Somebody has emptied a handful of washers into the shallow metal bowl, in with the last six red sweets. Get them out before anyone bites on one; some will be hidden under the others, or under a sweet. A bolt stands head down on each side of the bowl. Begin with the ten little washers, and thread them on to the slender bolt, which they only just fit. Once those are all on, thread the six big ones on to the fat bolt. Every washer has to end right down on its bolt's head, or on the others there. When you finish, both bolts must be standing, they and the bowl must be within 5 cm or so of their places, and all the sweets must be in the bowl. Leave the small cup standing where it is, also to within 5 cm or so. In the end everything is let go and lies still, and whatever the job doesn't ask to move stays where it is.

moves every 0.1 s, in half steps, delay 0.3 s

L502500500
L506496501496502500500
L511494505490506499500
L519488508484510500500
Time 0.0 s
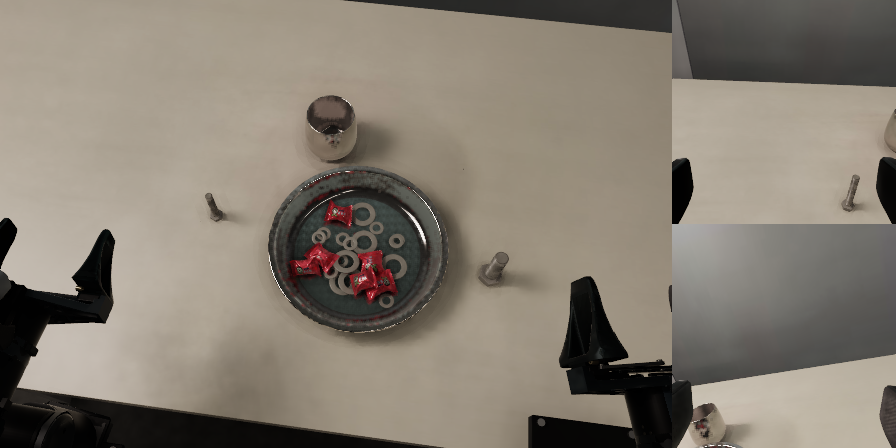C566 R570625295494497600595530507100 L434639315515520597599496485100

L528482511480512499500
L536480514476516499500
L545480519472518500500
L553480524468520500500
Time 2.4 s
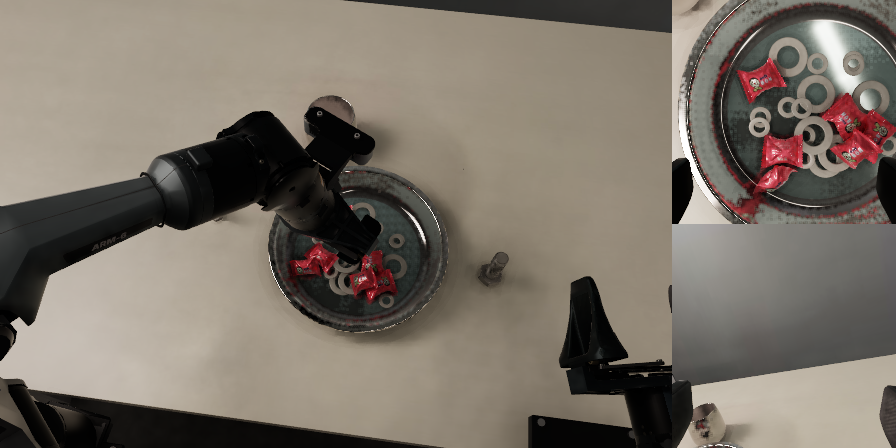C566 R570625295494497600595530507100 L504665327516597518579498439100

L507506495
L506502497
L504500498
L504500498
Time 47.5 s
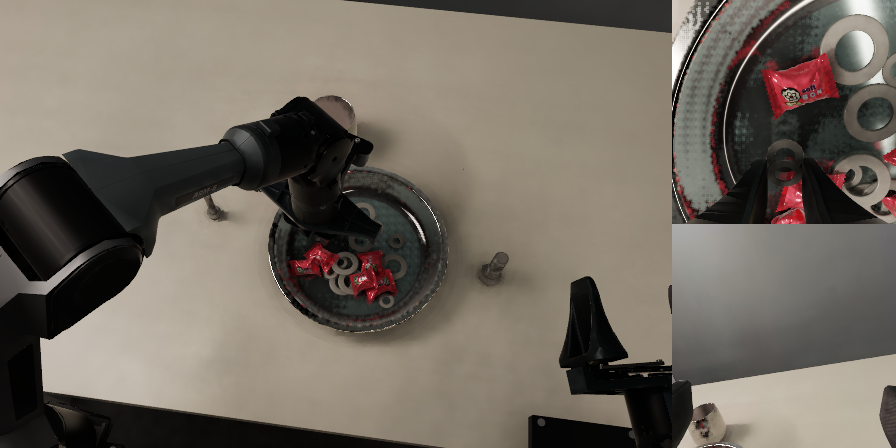C566 R570625295494497600595530507100 L499682332500600499589500455018

hold
L500488500502516504500
L500478500507530507500
L496468500509542509500
L492466503509546511500
L488468503509548511500
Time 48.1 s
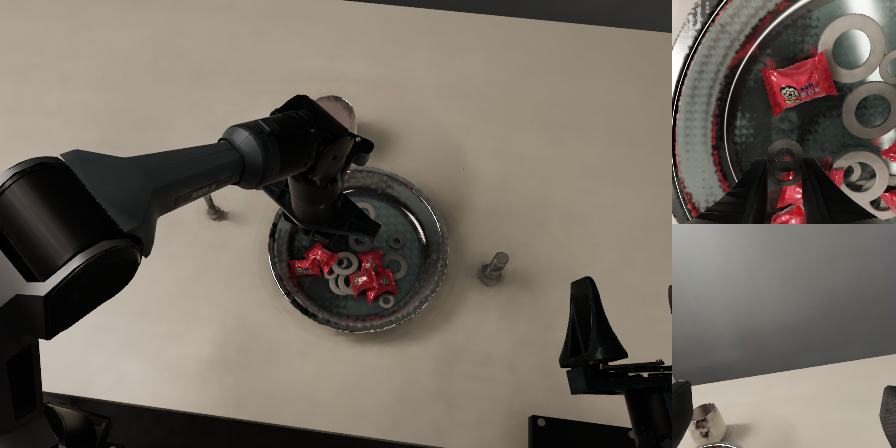C566 R570625295494497600595530507100 L499680332499600499588500452018

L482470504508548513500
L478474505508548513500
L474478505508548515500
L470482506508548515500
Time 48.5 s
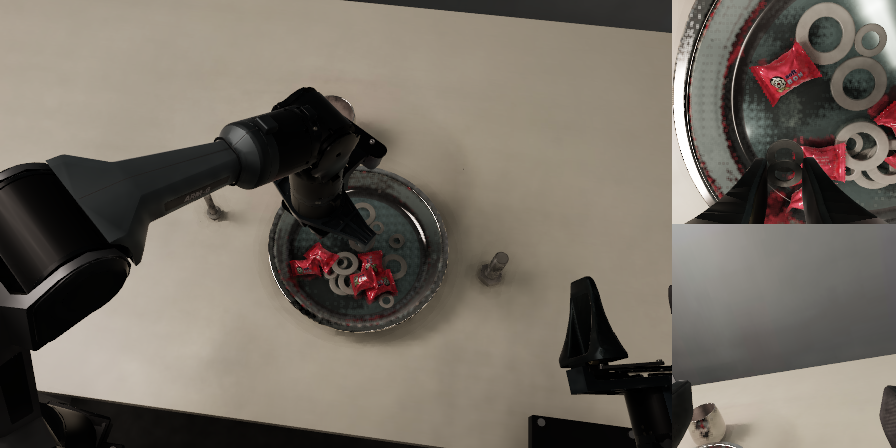C566 R570625295494497600595530507100 L498675332496600503574505433018

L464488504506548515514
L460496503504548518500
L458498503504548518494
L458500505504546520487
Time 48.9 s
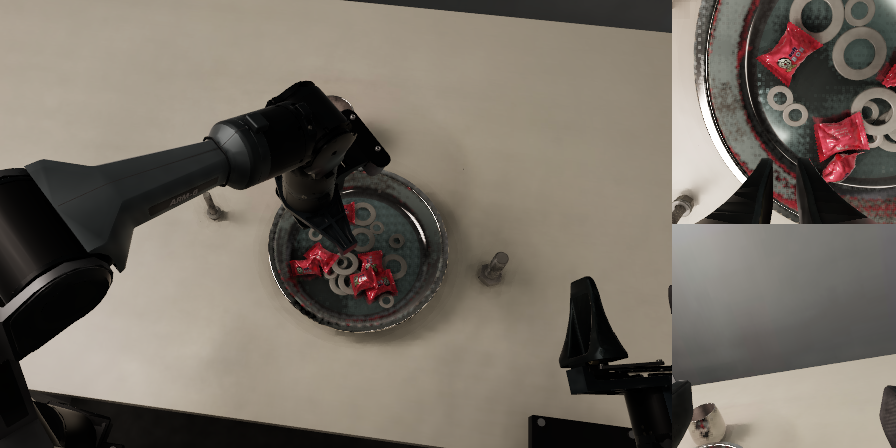C566 R570625295494497600595530507100 L495671333492599509554512417015

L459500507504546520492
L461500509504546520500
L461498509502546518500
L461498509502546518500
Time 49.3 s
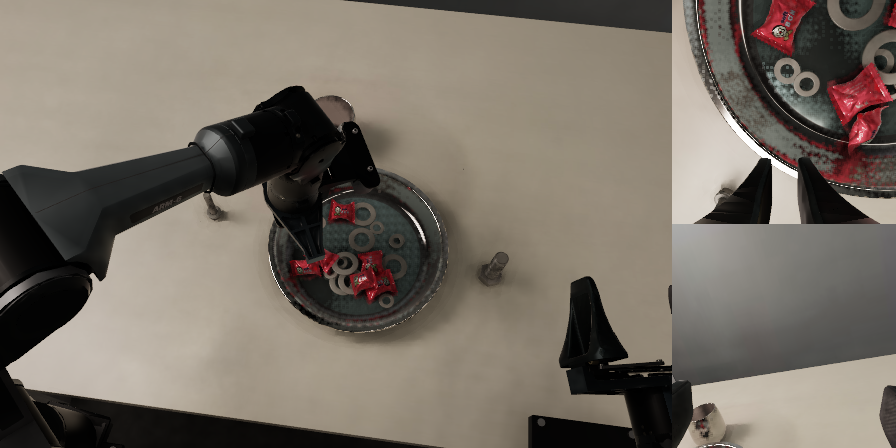C566 R570625295494497600595530507100 L490669333487598513530516406013

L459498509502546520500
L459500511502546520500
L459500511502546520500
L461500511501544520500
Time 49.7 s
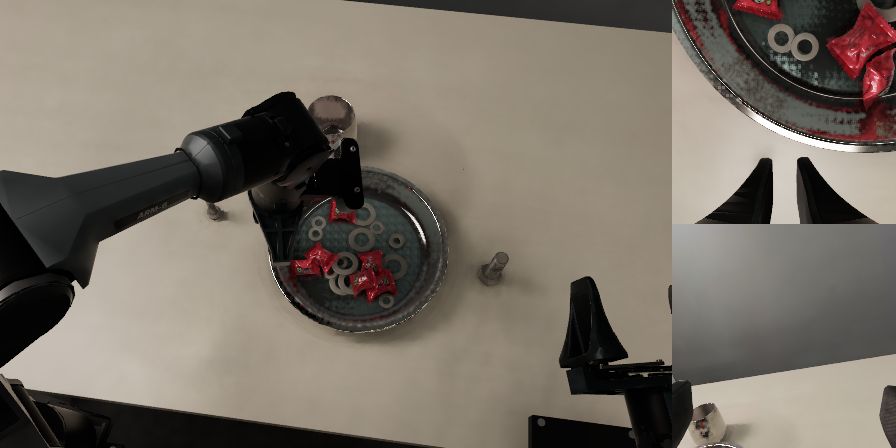C566 R570625295494497600595530507100 L485668334482597517504518402012

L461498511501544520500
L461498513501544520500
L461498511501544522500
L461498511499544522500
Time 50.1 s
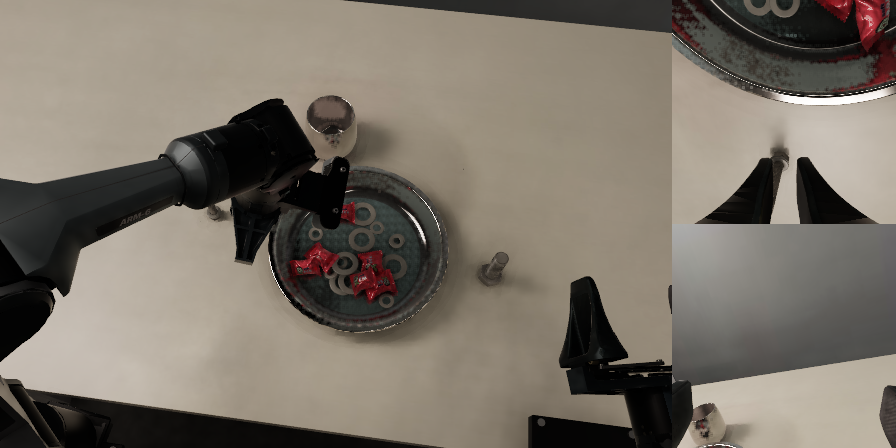C566 R570625295494497600595530507100 L478667334477595522476516404012

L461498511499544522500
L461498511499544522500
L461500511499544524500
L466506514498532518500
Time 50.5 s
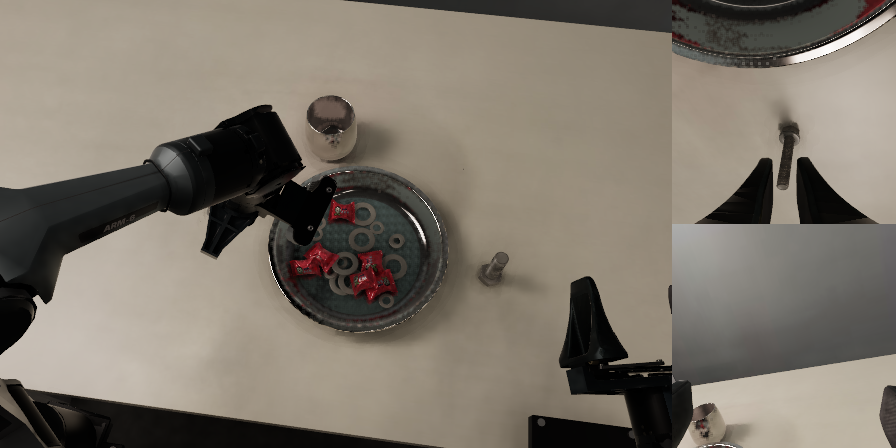C566 R570625295494497600595530507100 L474666335474593526455512411012

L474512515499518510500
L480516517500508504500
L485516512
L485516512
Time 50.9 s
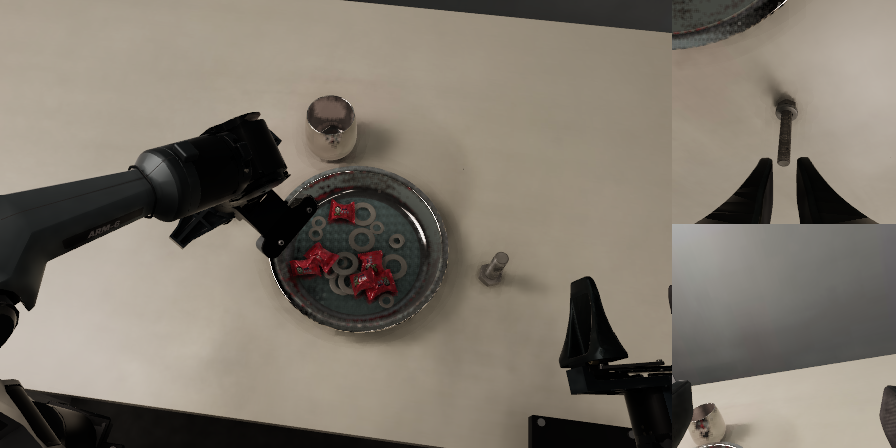C566 R570625295494497600595530507100 L468666336470591530437505422012

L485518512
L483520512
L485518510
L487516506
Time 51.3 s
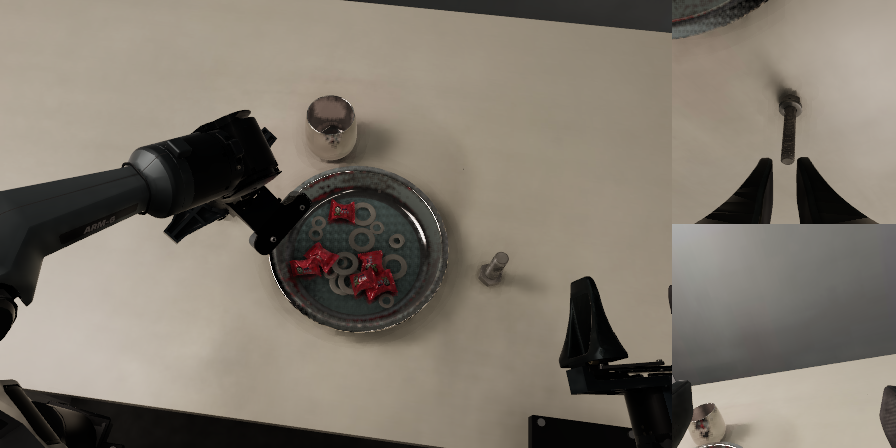C566 R570625295494497600595530507100 L467667339472591531436506423012

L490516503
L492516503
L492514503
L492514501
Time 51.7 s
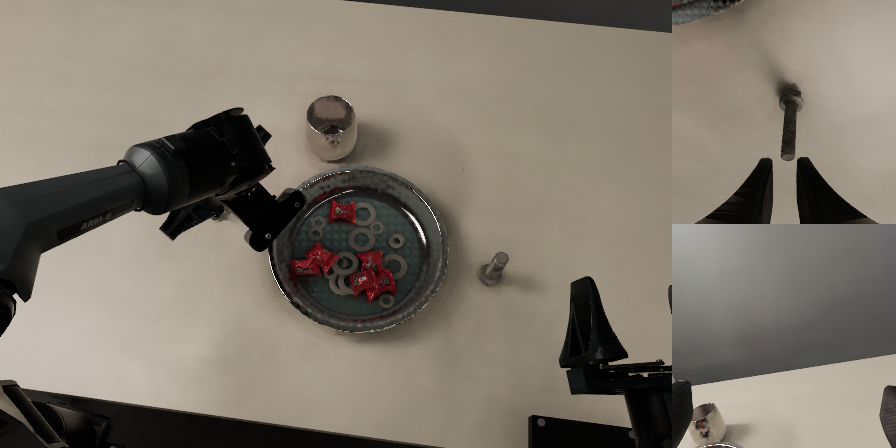C566 R570625295494497600595530507100 L466667339472591531437507423012

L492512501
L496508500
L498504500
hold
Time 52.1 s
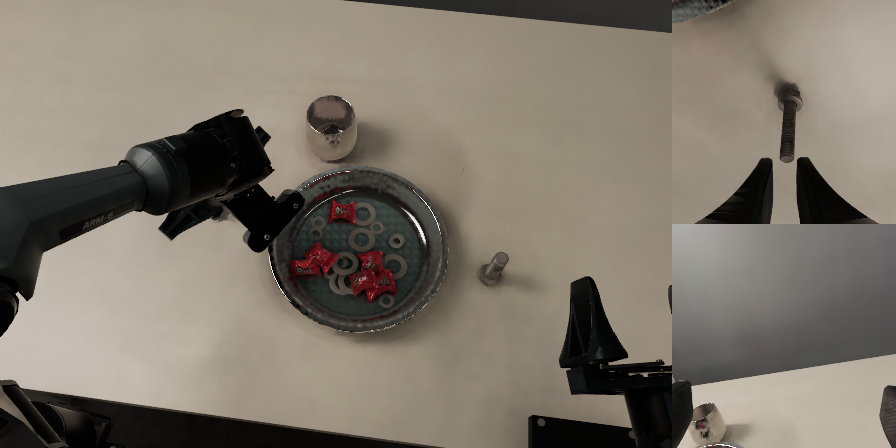C566 R570625295494497600595530507100 L465668340471590531436506423012

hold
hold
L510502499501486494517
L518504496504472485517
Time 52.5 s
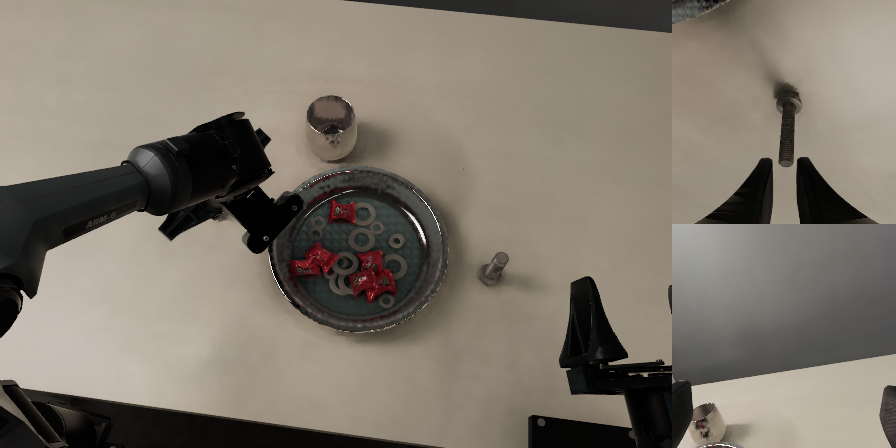C566 R570625295494497600595530507100 L465669340471590531435505424012

L526504495505460479509
L533502494505454477500
L538500495505454475500
L535500494503452475500
